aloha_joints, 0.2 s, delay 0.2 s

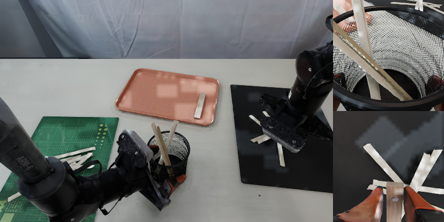R joints 7 101 -55 -11 44 -116, 321 -288 59, 13 -14 -98, 76 64 1, 18. L joints -41 120 -25 5 -65 -3, 256 -7 36, 56 -72 -42, -79 -61 0, 86. Camera -12 -14 483, 70 1 -72, 0 -100 -1
[-0.708, 2.087, -0.435, 0.085, -1.129, -0.048, 0.86, 0.122, 1.765, -0.965, -0.193, 0.769, -2.024, 0.19]

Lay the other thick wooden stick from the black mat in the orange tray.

[-0.708, 2.087, -0.435, 0.085, -1.129, -0.048, 0.79, 0.115, 1.684, -1.067, -0.146, 0.956, -2.028, 0.00]
